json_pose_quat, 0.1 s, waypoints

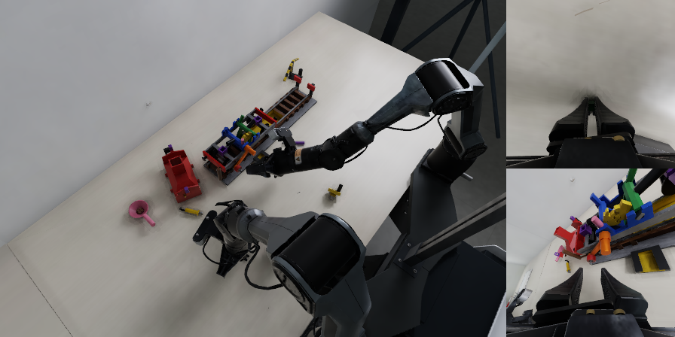R 388 74 72, 73 45 -51, -2 -74 -68, 32. L 280 264 14, 2 0 -100, 24 -97 1, 11. Camera 103 413 797, 34 -40 -85, -76 -65 0
{"right": {"position": [0.388, 0.074, 0.072], "rotation": [0.329, -0.857, 0.151, -0.367], "gripper": 0.032}, "left": {"position": [0.280, 0.264, 0.014], "rotation": [0.003, 0.993, 0.121, 0.008], "gripper": 0.011}}

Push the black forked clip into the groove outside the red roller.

{"right": {"rotation": [0.331, -0.858, 0.147, -0.363]}, "left": {"position": [0.278, 0.265, 0.065], "rotation": [-0.002, 0.993, 0.121, 0.005], "gripper": 0.000}}
